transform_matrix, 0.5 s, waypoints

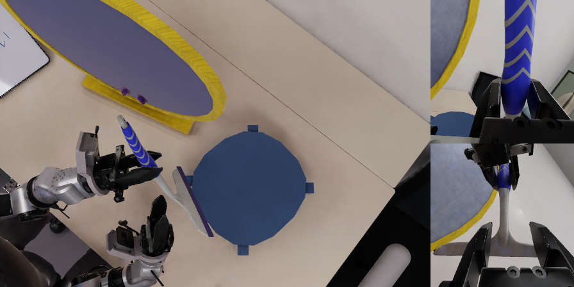R 309 -205 303, 61 25 75, -49 -63 60, 44. L 364 -154 394, 74 -60 31, -66 -52 54, 28. Camera 326 -310 1189, 16 12 -98, 62 -78 1
right matrix: -0.625 -0.488 0.609 0.309 0.734 -0.633 0.246 -0.205 0.265 0.601 0.754 0.303; gripper: 0.044
left matrix: 0.165 -0.657 0.735 0.364 0.600 -0.525 -0.604 -0.154 0.783 0.541 0.308 0.394; gripper: 0.028

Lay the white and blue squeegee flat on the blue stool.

right matrix: -0.626 -0.487 0.609 0.310 0.733 -0.634 0.246 -0.204 0.266 0.601 0.754 0.303; gripper: 0.045
left matrix: 0.166 -0.670 0.724 0.360 0.600 -0.514 -0.614 -0.156 0.783 0.536 0.316 0.395; gripper: 0.000
